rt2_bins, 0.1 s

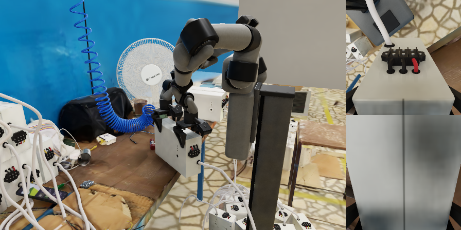R 299 35 150, -10 7 -99, 60 80 0, 77. L 156 140 150, -2 1 -100, 60 80 0, 77. Camera -151 1093 633, 35 -87 -34, -93 -37 0

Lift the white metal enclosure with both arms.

0 128 129 138 128 127 128 154 129 128 138 128 127 128 152
